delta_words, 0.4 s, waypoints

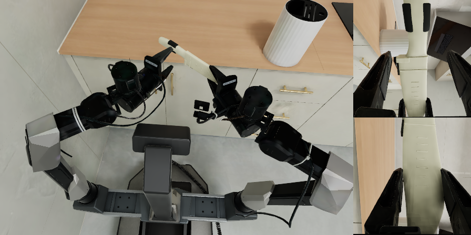R 105 429 412, -39 3 92, -2 -100 2, 43. L -14 425 466, 58 0 82, -1 -100 1, 64. Camera 797, 1 85 53, 100 -2 0

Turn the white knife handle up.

R up 1 tipaway 0 close 43 L right 33 up 1 away 36 cw 2 open 1
